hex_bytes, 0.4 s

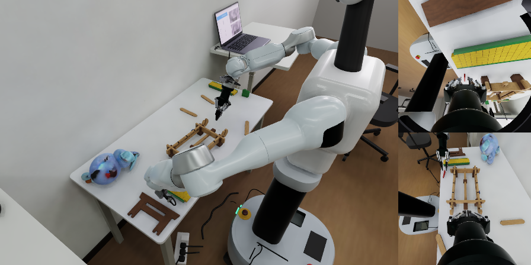R 95 851 1052, -30 89 -34, -76 0 65, 6. L -3 937 695, 52 71 48, -68 0 73, 24. Camera 962, 0 67 74, 100 0 0

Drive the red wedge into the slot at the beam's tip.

800800800800800800EE881C8038837FC7F9800B7A
